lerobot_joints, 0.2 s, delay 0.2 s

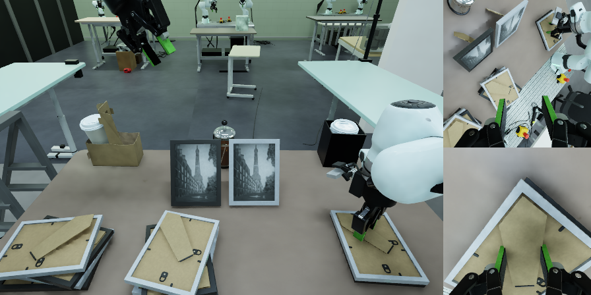R joints 21 -18 -7 -157 -4 138 -16, 362 -318 35, -1 -3 -100, 60 -80 1, 49. L joints -31 4 23 -78 -36 78 19, 508 176 434, -17 -53 -83, -45 -71 55, 53. Camera -68 47 565, 84 0 -54, 0 -100 0
{"right_j1.pos": 21.1, "right_j2.pos": -17.7, "right_j3.pos": -7.2, "right_j4.pos": -157.4, "right_j5.pos": -4.2, "right_j6.pos": 137.6, "right_j7.pos": -15.9, "right_grip.pos": 55, "left_j1.pos": -30.8, "left_j2.pos": 3.9, "left_j3.pos": 23.2, "left_j4.pos": -78.4, "left_j5.pos": -36.3, "left_j6.pos": 78.4, "left_j7.pos": 19.0, "left_grip.pos": 59}

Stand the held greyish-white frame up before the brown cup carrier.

{"right_j1.pos": 21.9, "right_j2.pos": -10.9, "right_j3.pos": -3.5, "right_j4.pos": -138.6, "right_j5.pos": -5.7, "right_j6.pos": 114.2, "right_j7.pos": -11.3, "right_grip.pos": 11, "left_j1.pos": -35.7, "left_j2.pos": -1.3, "left_j3.pos": 19.2, "left_j4.pos": -75.1, "left_j5.pos": -26.5, "left_j6.pos": 78.6, "left_j7.pos": -9.4, "left_grip.pos": 58}
